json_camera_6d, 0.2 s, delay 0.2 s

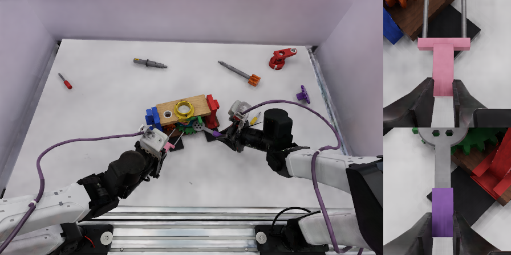R 95 26 713, -82 -23 53, 48 -78 41, 15. L -91 77 669, 46 -49 74, 85 48 -22, 15. Camera 704, 3 -46 -89
{"right": {"position": [0.095, 0.026, 0.713], "rotation": [-0.317, -0.585, -0.746, 0.478, -0.778, 0.407], "gripper": 0.015}, "left": {"position": [-0.091, 0.077, 0.669], "rotation": [0.247, -0.732, -0.635, 0.851, 0.477, -0.219], "gripper": 0.015}}

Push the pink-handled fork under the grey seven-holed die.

{"right": {"position": [0.095, 0.026, 0.713], "rotation": [-0.318, -0.585, -0.746, 0.480, -0.778, 0.405], "gripper": 0.000}, "left": {"position": [-0.090, 0.062, 0.672], "rotation": [0.225, -0.725, -0.652, 0.874, 0.445, -0.194], "gripper": 0.000}}
